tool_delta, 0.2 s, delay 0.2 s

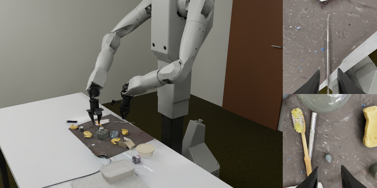R -295 849 1773, 6 99 -16, -92 0 -38, 32. L -123 858 1886, -17 98 1, 10 1 100, 25. Base. Head 0 57. Camera 901, 0 34 94, 100 0 0

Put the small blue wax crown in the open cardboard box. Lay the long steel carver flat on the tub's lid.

R499500505500500500499 L499503502499500500501 B500500500 E500501
